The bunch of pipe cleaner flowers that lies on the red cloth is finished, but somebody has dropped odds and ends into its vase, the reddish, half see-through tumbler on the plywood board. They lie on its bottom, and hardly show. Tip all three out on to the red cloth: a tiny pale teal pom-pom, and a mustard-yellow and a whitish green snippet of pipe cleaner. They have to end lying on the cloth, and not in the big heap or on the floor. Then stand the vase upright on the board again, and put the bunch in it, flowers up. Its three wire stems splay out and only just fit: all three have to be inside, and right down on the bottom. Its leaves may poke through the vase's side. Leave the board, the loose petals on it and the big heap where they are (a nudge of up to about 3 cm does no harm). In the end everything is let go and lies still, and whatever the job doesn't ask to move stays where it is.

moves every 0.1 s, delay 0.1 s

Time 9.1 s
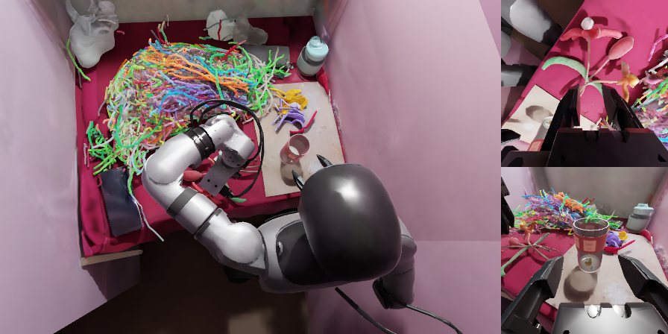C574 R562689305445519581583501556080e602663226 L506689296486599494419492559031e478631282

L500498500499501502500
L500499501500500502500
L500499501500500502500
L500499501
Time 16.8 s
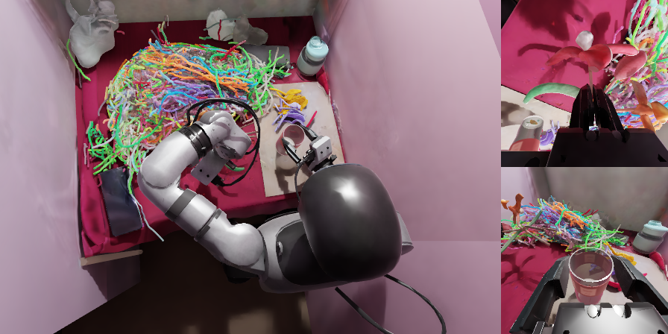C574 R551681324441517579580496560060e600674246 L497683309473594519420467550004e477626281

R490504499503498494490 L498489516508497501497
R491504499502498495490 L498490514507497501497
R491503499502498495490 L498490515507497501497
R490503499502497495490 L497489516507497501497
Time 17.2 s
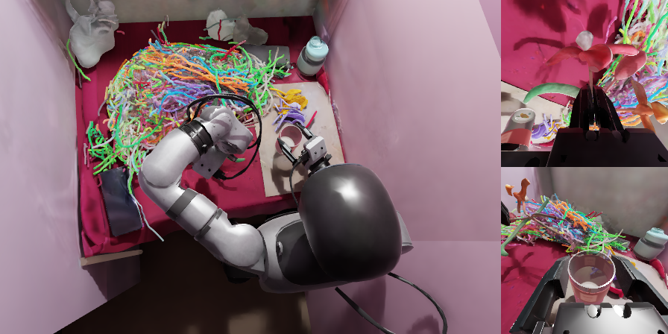C574 R548681324440517578578490562060e599675248 L497679314472593525419463545004e478625281

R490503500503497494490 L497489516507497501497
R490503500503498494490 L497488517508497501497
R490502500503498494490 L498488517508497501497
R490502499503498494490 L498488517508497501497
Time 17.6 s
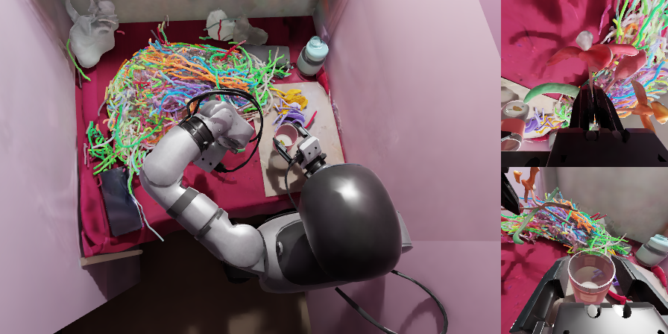C574 R544681324439517577575483564060e599675250 L497676319470590531418460540004e478624282

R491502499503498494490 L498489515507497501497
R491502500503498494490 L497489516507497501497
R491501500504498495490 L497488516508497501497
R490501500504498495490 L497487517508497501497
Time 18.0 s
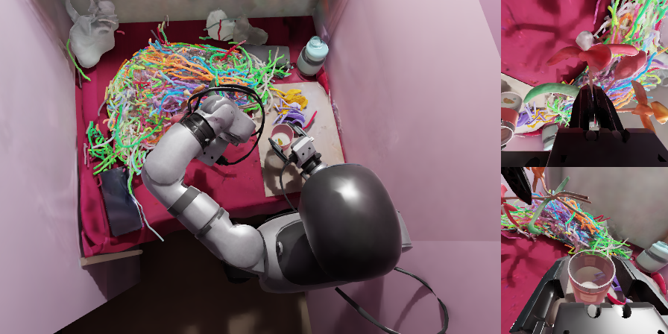C574 R541681324437517576572476565060e599676252 L496673323469588536417456534004e479623283

R490501500504498495490 L497487517508497501497
R490500501504497494490 L497487517508497501497
R490501501504498494490 L497487517508497501497
R491501500503498495490 L498488516508497501497
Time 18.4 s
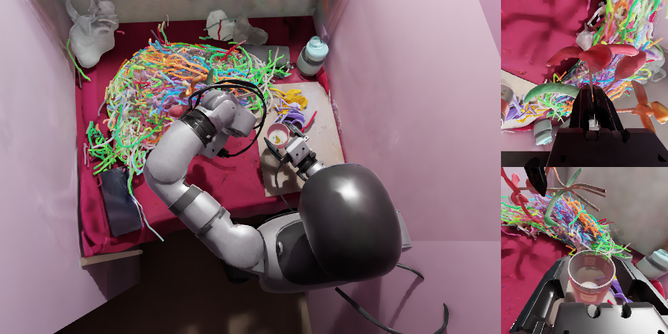C574 R538680325436517575568469566060e598676255 L496669328467585542416453528004e480622283

R490502500504498494490 L498488516508497500497
R489501500505497494490 L498487516508496499497
R487501500505496494490 L499486517509496499497
R487502499505496494490 L499486517509496499497
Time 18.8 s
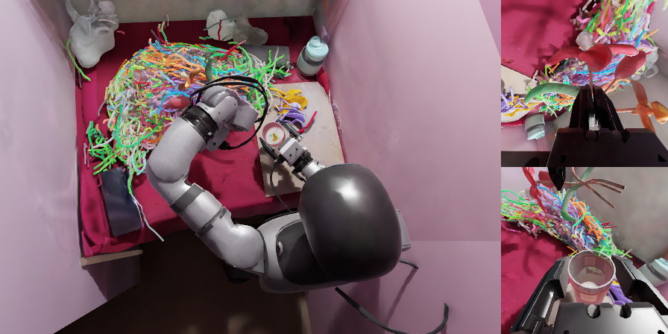C574 R534680325434517573564462567060e597677258 L496666333466581547415452521004e481622284

R487501500505496494490 L498486517509495499497
R491502500504498496490 L498489512507496499497
R490502499504497496490 L499489510506496497497
R487502498505495495490 L500489510507495496497
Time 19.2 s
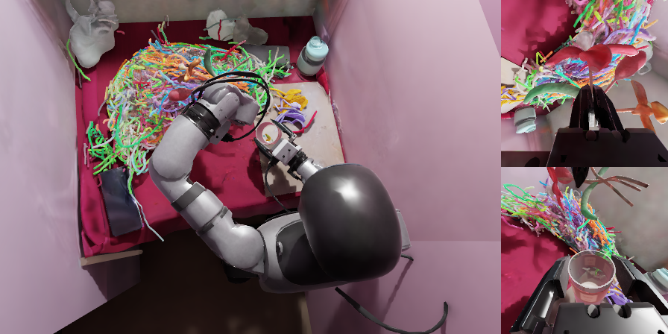C574 R531681325432518571559456567060e596677261 L496664337465579551413452515004e482621285

R482500498507493494490 L500487511508494494497
R483501498507493494490 L500488511508494494497
R483503497507493495490 L500489508507494493497
R483503496507492495490 L500491506506494492497
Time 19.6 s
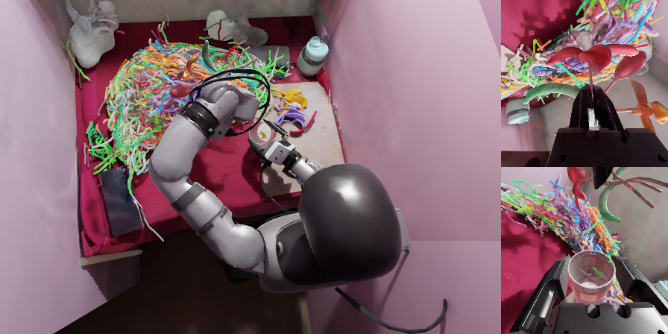C574 R525681324428516567551447568060e595677264 L497661339467578554410458506004e482621284

R482503496507491495490 L501492504506493490497
R483503496507492495490 L503494503505494490497
R483504496506492495490 L503495502505494490497
R483504496506492495490 L503494502505494490497
